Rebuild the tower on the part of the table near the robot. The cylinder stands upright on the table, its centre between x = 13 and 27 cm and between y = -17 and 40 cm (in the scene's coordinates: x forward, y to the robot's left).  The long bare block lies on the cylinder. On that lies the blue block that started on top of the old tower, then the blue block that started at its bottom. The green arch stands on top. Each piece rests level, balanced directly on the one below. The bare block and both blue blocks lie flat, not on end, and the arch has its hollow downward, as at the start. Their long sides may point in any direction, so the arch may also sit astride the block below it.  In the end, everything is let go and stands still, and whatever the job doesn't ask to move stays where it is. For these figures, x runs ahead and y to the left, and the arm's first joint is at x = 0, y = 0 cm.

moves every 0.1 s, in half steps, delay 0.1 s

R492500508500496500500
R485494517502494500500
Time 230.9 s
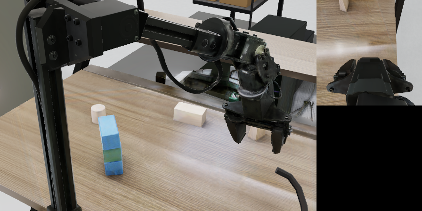C531 R535599385524596514419512558052

R466490534500488502500
R445492551498478504500
R422492570498468506500
R409490581498464506500
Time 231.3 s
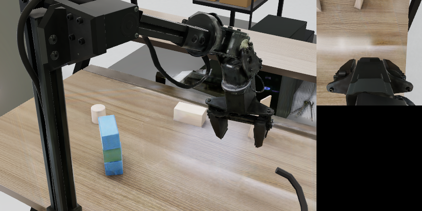C531 R527599391519597513413510549052

R401492589496462506500
R397498588494460508500
R397502588494458506500
R397502588494460506500
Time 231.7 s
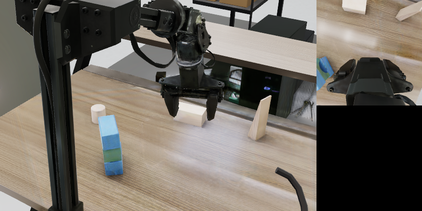C531 R507598409510599512403507522052

R395506586492462508500
R395510586492462508500
R395518584492462506500
R393522584492462506500
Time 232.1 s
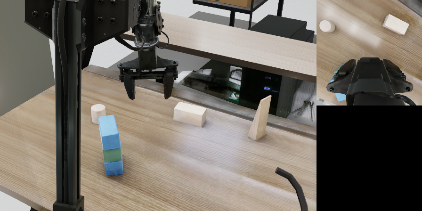C531 R489599425505600507400505497052

R393530580492462506500
R395540578490462505500
R419556558492472504500
R440572541494482504500
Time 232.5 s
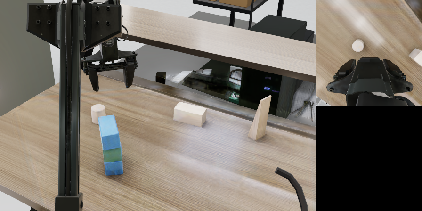C531 R474604439502600502403502476052

R469556520498490502500
R487540509
R496514504
R496502504
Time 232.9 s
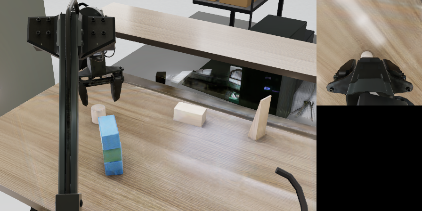C531 R469613442501600499405501470052

R496500504
R496498504
R496500506
R496500506
R496498504
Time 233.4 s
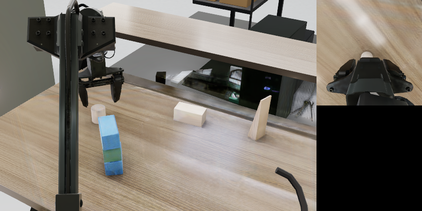C531 R469614442501600499405501470052

R496498502
hold
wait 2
R496514500
R496524500
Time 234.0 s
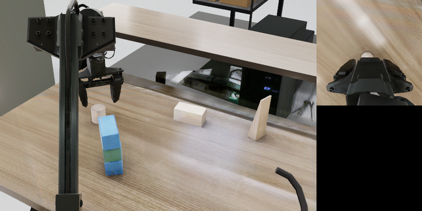C531 R468614443501600500405501470052

R496528496
R496528496498502500500
R498522498
R496518498
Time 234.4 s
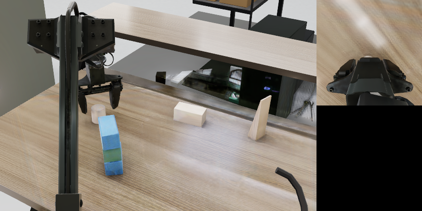C531 R468619443501600501405501469052

R498516498
R496518496
R498518496
R498512496
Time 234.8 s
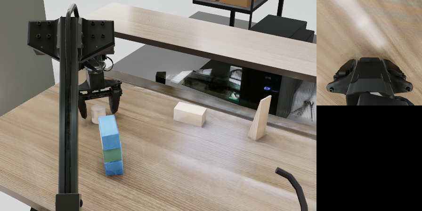C531 R467621443501600501405501469052

R500506498
hold
hold
R500502498500504502466
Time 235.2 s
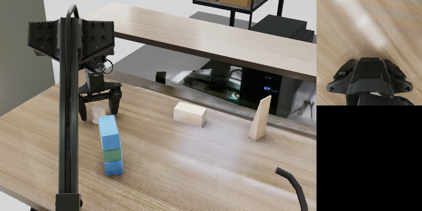C531 R467622442501600501405501469052

R500502498500504502466
R500502498500502500480
R500500500500500500491
R500500500500500500491
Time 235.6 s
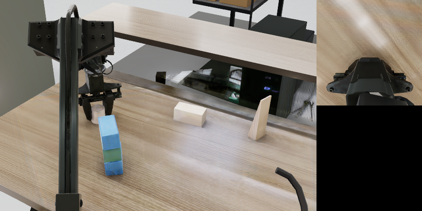C531 R467622442500600501405500470028

R500500500500500500491
R500488500
R500476500
R504442494
R509412488500498500490
R526388467504492500490
R543384444506486498490
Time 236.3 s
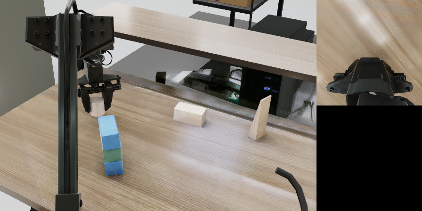C531 R467611439500600499406499467028

R561402419506482498490
R576426404506482500490
R584454395504484498490
R586472393506482498490
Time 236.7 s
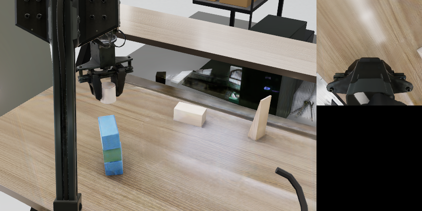C531 R476599422499600497412498453028

R582496392506482498490
R584514393504484498490
R576540400502486498490
R569560410504490496490
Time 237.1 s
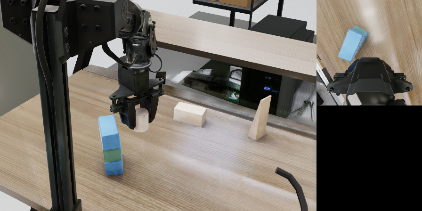C531 R491602401499600499422498437028

R550572437
R532576462500502500490
R515556483
R505542488
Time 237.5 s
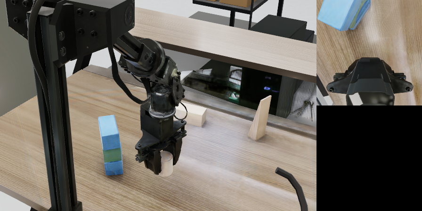C531 R499617391500600501425501433028

R504518496
R504506496
R504502498
hold
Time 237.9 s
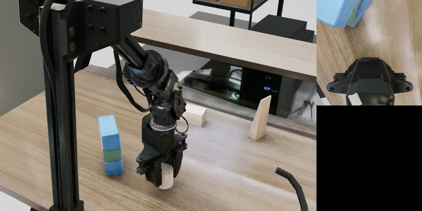C531 R499620390500600501425500434028

hold
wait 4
R496502502
R490506505
R490506507
